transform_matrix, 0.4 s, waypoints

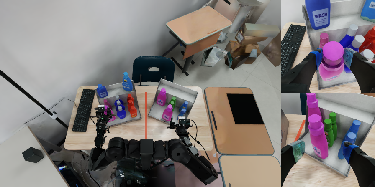R 262 -212 276, 93 9 -35, 9 -100 0, 59. L 320 298 277, 90 10 -43, 11 -99 0, 34. Camera -180 11 1345, 51 3 -86, 3 -100 -2
right matrix: 0.344 0.093 0.934 0.262 0.036 -0.996 0.086 -0.212 0.938 0.004 -0.346 0.276; gripper: 0.059
left matrix: 0.424 0.106 0.900 0.320 0.045 -0.994 0.095 0.298 0.905 0.000 -0.426 0.277; gripper: 0.034

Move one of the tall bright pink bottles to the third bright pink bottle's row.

right matrix: 0.344 0.093 0.934 0.262 0.036 -0.996 0.085 -0.212 0.938 0.005 -0.346 0.276; gripper: 0.060
left matrix: 0.428 -0.177 0.887 0.280 -0.079 -0.984 -0.158 0.260 0.900 -0.003 -0.435 0.285; gripper: 0.001
